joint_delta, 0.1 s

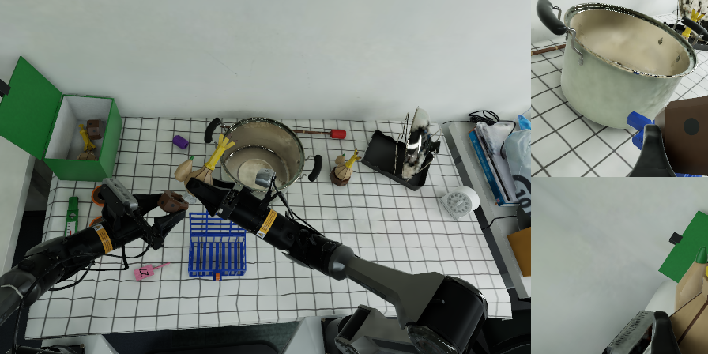R joints 43 82 -34 -20 -52 67, 273 17 302, 54 83 11, 55 -25 -79, 46. L joints -14 77 -24 61 -49 -54, 271 75 197, 51 -81 -28, -76 -58 28, 54. Camera -1 12 864, 44 -19 -88, -10 -98 16

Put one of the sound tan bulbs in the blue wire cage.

R493512491486494494454 L506544465451561580460
